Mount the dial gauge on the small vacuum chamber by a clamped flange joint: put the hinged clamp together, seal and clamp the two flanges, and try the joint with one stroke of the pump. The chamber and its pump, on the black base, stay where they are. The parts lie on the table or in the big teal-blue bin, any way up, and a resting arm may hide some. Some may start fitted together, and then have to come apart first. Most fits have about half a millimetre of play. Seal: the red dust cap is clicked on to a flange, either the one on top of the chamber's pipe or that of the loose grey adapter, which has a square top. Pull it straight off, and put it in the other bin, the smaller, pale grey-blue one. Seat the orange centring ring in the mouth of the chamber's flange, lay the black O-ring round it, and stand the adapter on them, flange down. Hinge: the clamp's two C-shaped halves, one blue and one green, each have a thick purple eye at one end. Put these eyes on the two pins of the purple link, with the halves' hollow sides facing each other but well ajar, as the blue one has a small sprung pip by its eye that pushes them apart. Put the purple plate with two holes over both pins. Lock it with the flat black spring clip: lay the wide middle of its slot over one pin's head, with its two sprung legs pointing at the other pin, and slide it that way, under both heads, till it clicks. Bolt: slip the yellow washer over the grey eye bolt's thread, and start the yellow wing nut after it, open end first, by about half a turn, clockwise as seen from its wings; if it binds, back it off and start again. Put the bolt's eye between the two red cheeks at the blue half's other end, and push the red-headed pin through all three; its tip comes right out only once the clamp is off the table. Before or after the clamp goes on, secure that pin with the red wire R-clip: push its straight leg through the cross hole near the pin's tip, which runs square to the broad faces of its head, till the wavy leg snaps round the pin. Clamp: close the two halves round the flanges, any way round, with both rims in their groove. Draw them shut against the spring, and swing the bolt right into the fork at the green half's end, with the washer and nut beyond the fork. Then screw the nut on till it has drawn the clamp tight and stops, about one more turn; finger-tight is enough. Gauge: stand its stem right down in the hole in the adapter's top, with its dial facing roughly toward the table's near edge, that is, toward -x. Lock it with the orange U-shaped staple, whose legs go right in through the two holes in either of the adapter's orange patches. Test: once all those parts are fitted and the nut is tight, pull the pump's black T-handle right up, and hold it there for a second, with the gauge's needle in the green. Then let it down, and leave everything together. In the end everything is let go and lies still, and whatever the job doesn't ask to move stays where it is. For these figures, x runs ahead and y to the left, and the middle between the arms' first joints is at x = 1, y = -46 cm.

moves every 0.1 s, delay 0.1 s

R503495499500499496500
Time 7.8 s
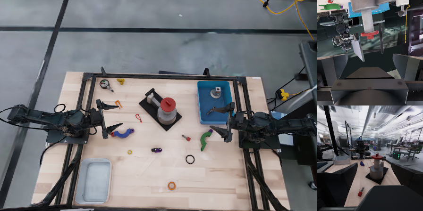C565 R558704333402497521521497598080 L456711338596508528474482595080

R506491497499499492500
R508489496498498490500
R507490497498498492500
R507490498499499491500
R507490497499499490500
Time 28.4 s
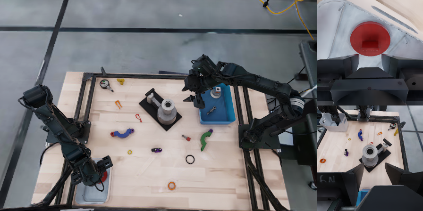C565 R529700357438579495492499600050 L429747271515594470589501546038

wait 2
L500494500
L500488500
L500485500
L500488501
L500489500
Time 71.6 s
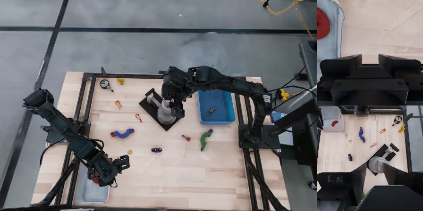C565 R511696345456590501500499600036 L456729274532592477594473523028

R497500489500499502500 L512499502502503497500
R498502489 L512500501502503497500
R497504487499499502500 L514500502503503497500
R497505486499499503500 L515500504503503497500
R497505486500499503500 L515500504503502497500
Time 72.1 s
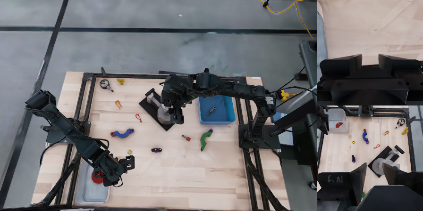C565 R509697338452588500498499600036 L463729275536591479593467516028

R497505486500499502500 L515499503503502497500
R497505486500499502500 L515500503503503497500
R497505487500499503500 L515500504503503497500
R498504488 L514500503503503497500
R498506489500499502500 L512501503503502497500
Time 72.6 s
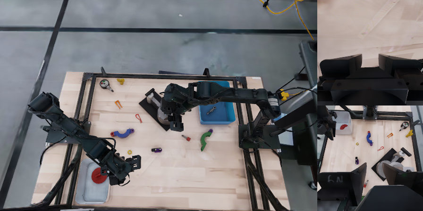C565 R507700331449586499496499600036 L471729277539590482592462509028

R497506488499498502500 L511503504503502497500
R497507487499498502500 L511504505503503497500
R497506487500499503500 L511504506504503497500
R497507487 L511504505504503497500
R497507487500499503500 L511504505504502497500
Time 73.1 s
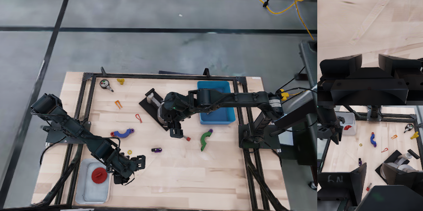C565 R506703325445584498494499600036 L476731279543589485590457503028

R497507487 L512503505503503497500
R498507490500499502500 L510502504503502498500
R498508492 L508504505503502498500
R498511492500499502500 L506506505504503498500
R498512492 L505508507504503498500
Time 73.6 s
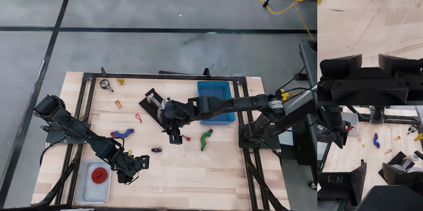C565 R505707320443582497493498600036 L480732281545588487589454497028

R499513492 L506507507504503497500
R499511492499500501500 L506508507504502498500
R498512492499499502500 L506507507504502498500
R498513492 L505507507505502498500
R499511493 L505506505504502498500
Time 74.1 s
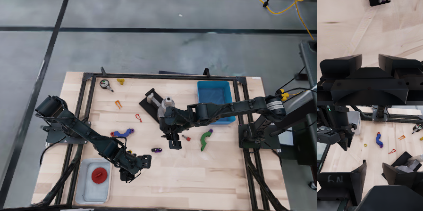C565 R504713316441581496492499600036 L483736285548587491587451490028

R499511494 L505505507504502498500
R499514496500500501500 L505505509504502498500
R499514496 L506506511504503498500
R499515497 L506506510504503498500
R499514496 L506507510504502498500
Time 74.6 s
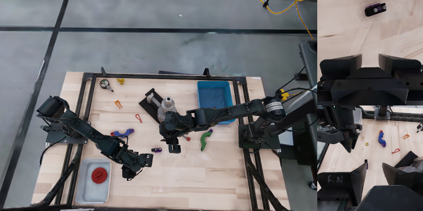C565 R503720314440580496491499600036 L486739289551586495584449482028

R499515496 L505506510505502498500
R499515496500500501500 L505507511505502498500
R499513496 L505505509504502499500
R500513497 L503504511503502499500
R499513496 L503502513504502499500
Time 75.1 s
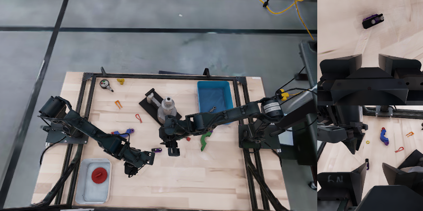C565 R503726312439579496491498600036 L488742294553585499582448476028

R499515496 L502503515504502499500
R499515496500499501500 L502503514504502499500
R499515496 L502503514504502498500
R499515496 L502502515504502498500
R500514495 L502502515504502499500
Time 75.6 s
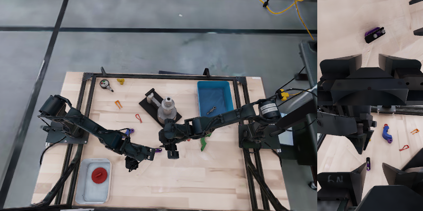C565 R502734310438579495490498600036 L489743301555584502580448469028

R500513496 L502503513504501499500
R499511497 L502501507505504499500
R499511497 L500501502506507500500
R499510498 L500500500506508501500
R500510498 L500500501506507501500
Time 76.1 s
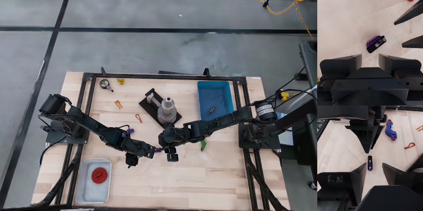C565 R502739308438579495490498599036 L489744305556583505576451458028

R500508498500500501500 L500500500505507500500
R500507497 L500500500504506500500
R500507498 L500500500504505500500
R500506499 L501499500503505500500
R500506499 L500500500503505500500
